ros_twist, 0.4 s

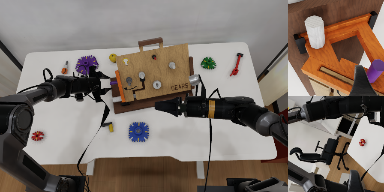R 234 -24 320, 13 97 -20, 39 -23 -89, 39. L 406 197 140, 44 -46 -77, 90 19 40, 40. Camera 14 -10 873, 41 6 -91, 2 -100 -6

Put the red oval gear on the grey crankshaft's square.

right_twist: {linear: {x: 0.000, y: 0.000, z: 0.000}, angular: {x: 0.00, y: 0.00, z: 0.00}}
right_gripper: {position: 0.040}
left_twist: {linear: {x: -0.026, y: 0.133, z: -0.057}, angular: {x: 0.41, y: 0.00, z: 0.15}}
left_gripper: {position: 0.064}
